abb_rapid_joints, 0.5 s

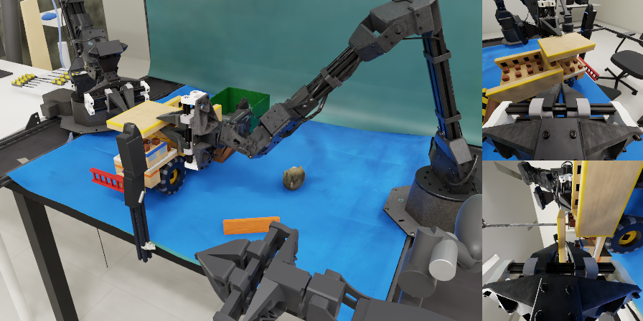R joints 30 23 24 37 -54 67, -185 60 183, 0 100 1, -1 1 -100, 15. L joints -28 -28 77 -7 -29 5, -131 201 142, -40 -85 -35, -91 42 0, 0. Camera -777 -448 546, 75 42 -51, 49 -87 0
T_ROB_R: MoveAbsJ [29.7,23.0,24.4,37.1,-54.4,66.7], vmax, fine, tool0;
T_ROB_R: g_MoveTo 15.2;
T_ROB_L: MoveAbsJ [-28.2,-27.9,77.3,-6.5,-29.3,4.7], vmax, fine, tool0;
T_ROB_L: g_MoveTo 0.0;

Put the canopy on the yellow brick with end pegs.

T_ROB_R: MoveAbsJ [29.6,23.6,24.6,37.1,-54.4,66.7], vmax, fine, tool0;
T_ROB_R: g_MoveTo 0.0;
